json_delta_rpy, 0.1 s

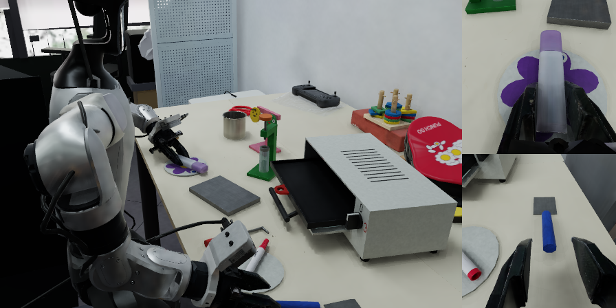R 189 -352 69, 90 -7 -43, -7 -100 1, 39. L 205 233 16, 44 -74 -50, -86 -51 0, 25. Camera -17 -776 510, 30 85 -42, 94 -33 0

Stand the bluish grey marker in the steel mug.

{"right": {"grip": 0.49}, "left": {"position": {"x": 1.2, "y": 0.2, "z": 2.6}, "rotation": {"roll": 0.3, "pitch": -0.2, "yaw": -0.2}, "grip": 0.23}}
